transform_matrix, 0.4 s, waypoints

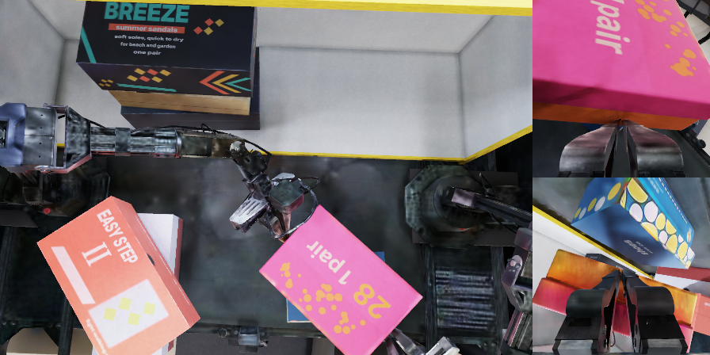R -271 -274 171, 68 49 -55, -71 63 -31, 0. L -99 -66 177, -69 -48 -54, -69 66 30, 0. Camera -147 -29 989, 20 1 -98, 4 -100 0
right matrix: -0.192 -0.711 0.677 -0.271 -0.598 0.632 0.494 -0.274 -0.778 -0.310 -0.546 0.171; gripper: 0.000
left matrix: -0.214 -0.690 -0.691 -0.099 -0.584 0.657 -0.475 -0.066 0.783 0.302 -0.544 0.177; gripper: 0.000

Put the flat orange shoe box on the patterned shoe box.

right matrix: -0.283 -0.650 0.706 -0.217 -0.569 0.706 0.422 -0.213 -0.772 -0.283 -0.569 0.245
left matrix: -0.198 -0.662 -0.723 -0.078 -0.553 0.684 -0.475 -0.035 0.809 0.306 -0.502 0.248
